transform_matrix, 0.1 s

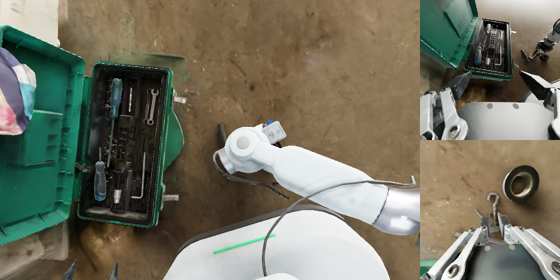R 259 -93 12, 0 0 -100, -99 -16 0, 19. L 127 332 294, 72 -26 -64, -34 -94 0, 101. Camera 284 -100 849, 4 14 -99, -34 -93 -15
right matrix: 0.160 -0.987 0.004 0.259 -0.987 -0.160 -0.004 -0.093 0.005 -0.003 -1.000 0.012; gripper: 0.019
left matrix: 0.607 -0.336 0.720 0.127 -0.215 -0.942 -0.259 0.332 0.765 0.002 -0.644 0.294; gripper: 0.101

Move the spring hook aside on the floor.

right matrix: 0.158 -0.987 0.000 0.257 -0.987 -0.158 0.001 -0.091 -0.001 0.000 -1.000 0.012; gripper: 0.020
left matrix: 0.608 -0.336 0.720 0.127 -0.215 -0.942 -0.258 0.332 0.764 0.002 -0.645 0.294
